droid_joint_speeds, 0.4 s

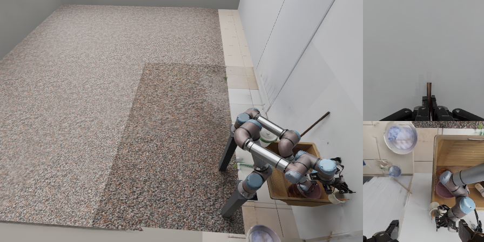R joints 44 -126 111 -95 -71 -42, 373 -371 888, 46 0 -89, 0 100 0, 88. L joints 43 -7 43 -200 -69 -184, 856 -274 501, 88 -41 -26, -43 -90 -3, 6. Camera -526 -828 2095, -4 60 -80, 100 6 0

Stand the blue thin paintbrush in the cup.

[0.00, 0.00, 0.00, 0.00, 0.00, 0.00, 0.00, 0.00, 0.32, -0.32, 0.00, 0.00, 0.00, 1.00]
